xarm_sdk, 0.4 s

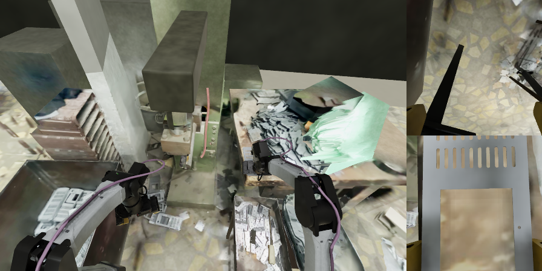R 517 -200 17, 48 1 -88, 5 -100 2, 83. L 210 278 99, -1 0 -100, 42 -91 0, 94. Camera -50 28 822, 70 5 -72, 8 -100 1
right.set_servo_cartesian([516.5, -199.8, 17.3, 178.6, -28.8, 3.7])
right.set_gripper_position(744)
left.set_servo_cartesian([210.0, 277.8, 98.7, 179.9, 0.5, 24.7])
left.set_gripper_position(843)

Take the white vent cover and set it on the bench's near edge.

right.set_servo_cartesian([516.4, -198.7, 16.0, 179.8, -28.6, 3.2])
right.set_gripper_position(611)
left.set_servo_cartesian([209.9, 277.8, 98.7, 180.0, 0.6, 24.7])
left.set_gripper_position(850)
